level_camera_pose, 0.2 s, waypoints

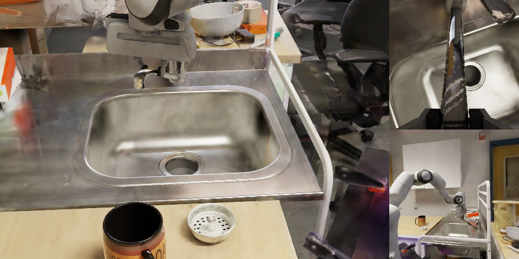R -96 485 997, 0 100 0, 97 0 -25, 27. Camera 751, 0 54 84, 100 0 0
R476621499500600500597500475027

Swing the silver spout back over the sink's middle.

R486621498500600500600500495028
